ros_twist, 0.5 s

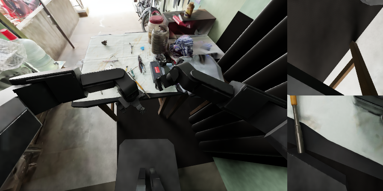R 545 -95 140, 28 24 -93, 47 -88 -8, 99. L 434 91 99, 0 0 -100, -66 75 0, 99. Base. Camera 220 25 577, 50 0 -87, -1 -100 -1

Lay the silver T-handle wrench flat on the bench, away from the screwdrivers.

right_twist: {linear: {x: 0.000, y: 0.000, z: 0.000}, angular: {x: 0.00, y: 0.00, z: 0.00}}
right_gripper: {position: 0.100}
left_twist: {linear: {x: 0.000, y: 0.000, z: 0.000}, angular: {x: 0.00, y: 0.00, z: 0.00}}
left_gripper: {position: 0.099}
cmd_vel: {linear: {x: 0.047, y: 0.012}, angular: {z: -0.030}}
